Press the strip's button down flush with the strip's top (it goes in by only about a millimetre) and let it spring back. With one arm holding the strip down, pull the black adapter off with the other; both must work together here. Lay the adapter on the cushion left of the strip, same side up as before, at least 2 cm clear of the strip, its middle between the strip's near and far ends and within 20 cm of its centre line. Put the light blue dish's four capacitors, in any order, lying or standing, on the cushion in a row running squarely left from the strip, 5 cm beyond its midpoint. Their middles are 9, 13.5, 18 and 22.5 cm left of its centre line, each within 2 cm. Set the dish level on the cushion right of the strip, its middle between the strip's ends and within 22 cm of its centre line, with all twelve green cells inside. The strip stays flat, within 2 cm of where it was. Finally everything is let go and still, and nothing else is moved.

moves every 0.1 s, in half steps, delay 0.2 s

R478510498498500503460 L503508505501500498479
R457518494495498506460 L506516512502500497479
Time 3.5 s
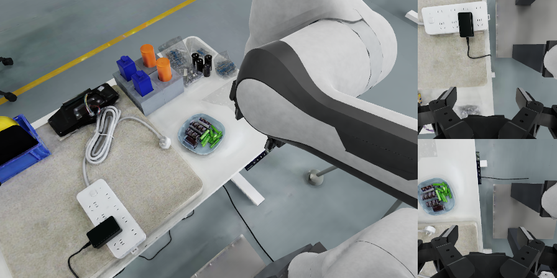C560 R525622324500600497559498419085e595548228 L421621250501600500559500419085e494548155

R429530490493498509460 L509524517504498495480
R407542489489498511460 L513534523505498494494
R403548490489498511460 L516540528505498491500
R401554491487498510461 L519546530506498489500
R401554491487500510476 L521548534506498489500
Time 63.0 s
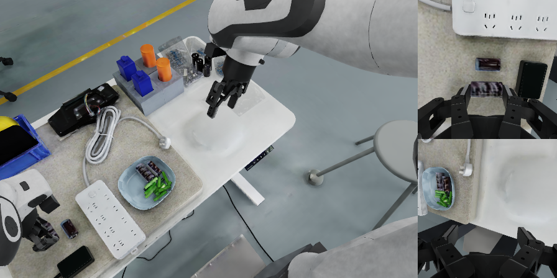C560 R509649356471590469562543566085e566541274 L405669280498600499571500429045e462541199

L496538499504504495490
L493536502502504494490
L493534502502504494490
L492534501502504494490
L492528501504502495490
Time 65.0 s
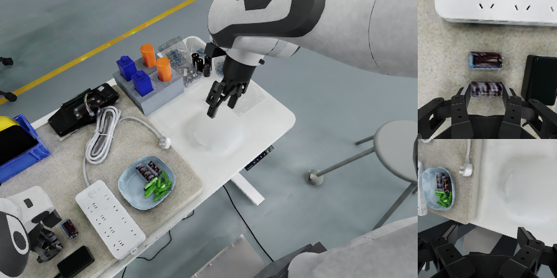C560 R509649356471590469562543566085e566541274 L403680278500600500570500428045e457543204

hold
hold
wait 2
L501498498500500500515
L501498498500500500515
L501498498500500500515
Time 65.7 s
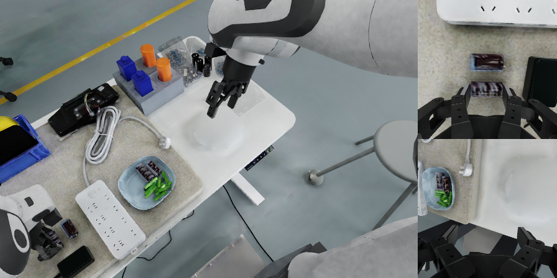C560 R509649356471590469562543566085e566541274 L403680278500600501569500428045e457543205

L501498498500500500510
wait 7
L503478500
L506458502
L519440515500500500505
L533426526500500500505
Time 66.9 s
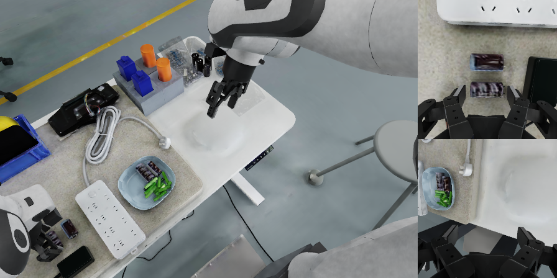C560 R509649356471590469562543566085e566541274 L403680278500600501569500428060e457543204

L555438540500500500505
L569454551
L581474558
L585488564
L578494559497494500500
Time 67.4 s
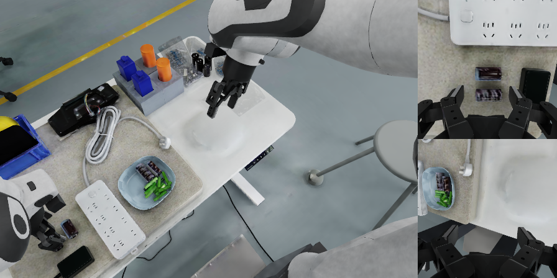C560 R509649356471590469562543566085e566541274 L409671285500600501568501427065e461542202

L574496561497494500500
L570500563497494500500
L568502566497496500500
L570506570496496499500
L571508571494496501500
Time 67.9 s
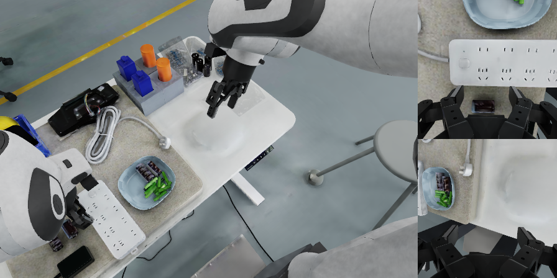C560 R509649356471590469562543566085e566541274 L424669296500600502568501427065e463542204

L571508571494496501500
L570508573496496502500
L569506571496496502500
L565506569496496505500
L559512564496496505500
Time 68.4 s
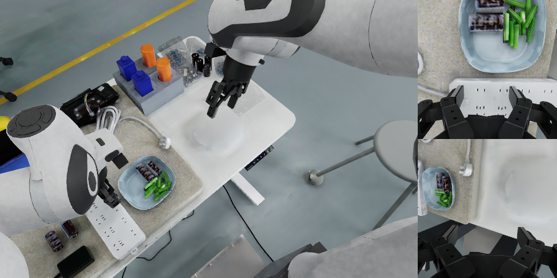C560 R509649356471590469562543566085e566541274 L438669308502600502569500427065e464544210

L550516557496496505500
L539518548495496506500
L528518539495498506500
L518514532495498506500
L515514527495498506500
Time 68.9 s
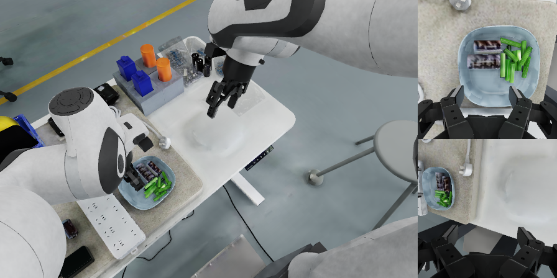C560 R509649356471590469562543566085e566541274 L449670318503600502569500428065e464546216

L511512521495498506500
L510512520497498508500
L511512519497498508500
L511512519497498508500
L511512519498498506500
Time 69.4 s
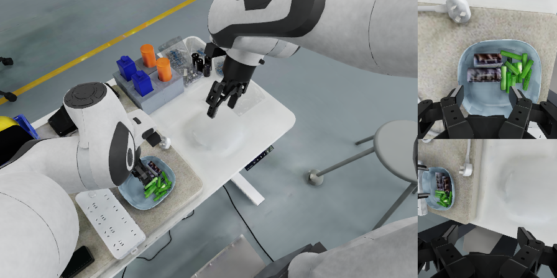C560 R509649356471590469562543566085e566541274 L453672322503600501569499428065e463548220

L508510516498498506500
L502508514498496506500
L499506512498496506500
L498504509498498509500
L498504509498498509500
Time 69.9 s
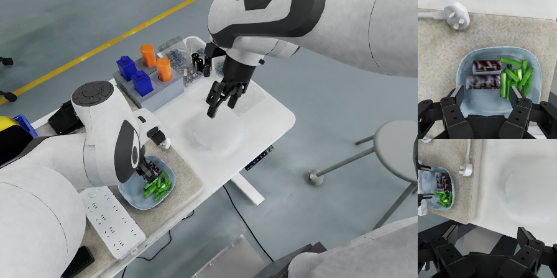C560 R509649356471590469562543566085e566541274 L455674323503600501569498428065e463549222

L499504507498498509500
L499504507
L499502504
L494502501
L494500498
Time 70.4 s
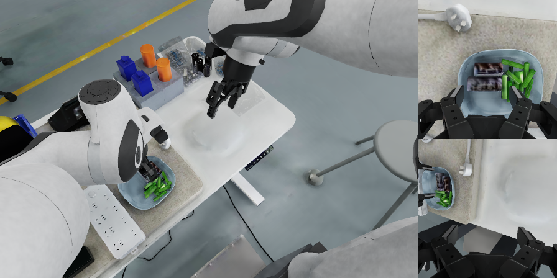C560 R509649356471590469562543566085e566541274 L455674324500600501570500428065e463550223

L494500498
hold
hold
hold
hold
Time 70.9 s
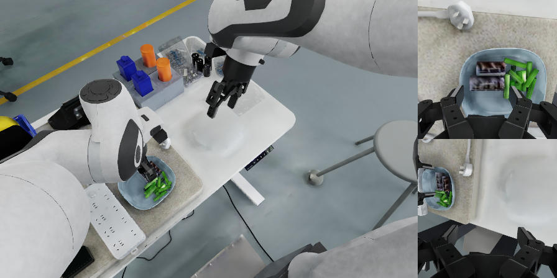C560 R509649356471590469562543566085e566541274 L454674324499600500570500429065e463550223

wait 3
L501506498
L503512500
L503518500500498497500
L503518500
L502522501
L500522503
L501522506
L499518507
L501514508
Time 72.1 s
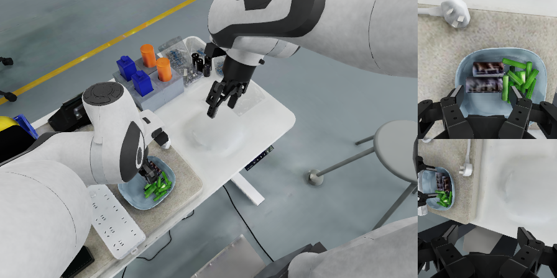C560 R509649356471590469562543566085e566541274 L455677323500600498570499429065e463551225

L501508508
L501506508
L501504508
L501504508
L501504506
